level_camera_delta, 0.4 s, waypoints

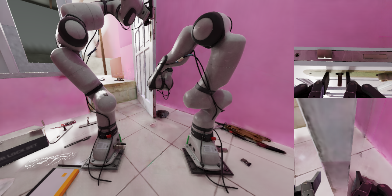R 70 213 987, -25 62 75, 95 0 32, 70. L 31 -415 999, 42 0 91, 1 100 0, 36. Camera 537, -1 28 96, 100 2 0

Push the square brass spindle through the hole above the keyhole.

R518500437500500500501 L456503463499500501501
